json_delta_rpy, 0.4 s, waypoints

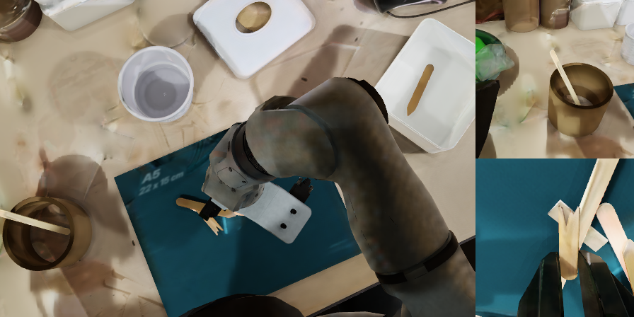R 206 -27 17, -1 -1 -100, -50 87 -1, 10. L 156 292 183, 92 -31 -25, -31 -95 4, 82. Camera 139 -50 856, 13 2 -99, -41 -91 -7

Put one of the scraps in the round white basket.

{"right": {"position": {"x": -0.1, "y": 2.7, "z": 51.6}, "rotation": {"roll": 0.2, "pitch": 0.0, "yaw": 0.3}, "grip": 0.00}, "left": {"position": {"x": -0.1, "y": -0.1, "z": 0.1}}}
